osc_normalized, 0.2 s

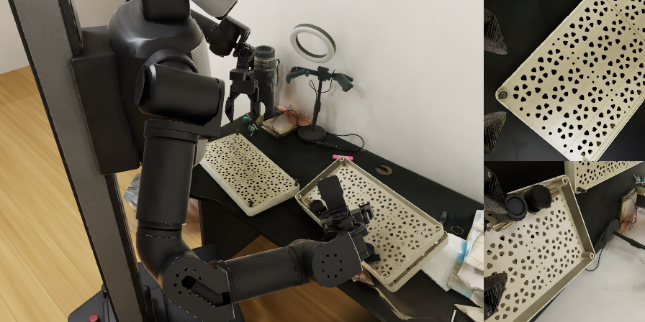R 405 -225 133, 49 71 -51, 86 -28 43, 69. L 306 338 87, -17 -25 -95, -83 56 0, 67. Camera -92 -861 886, 25 75 -61, 95 -32 0

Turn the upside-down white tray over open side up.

[0.000, 0.020, 0.005, 0.001, 0.000, 0.010, -0.52, 0.001, 0.000, 0.000, 0.000, 0.000, 0.000, -0.46]
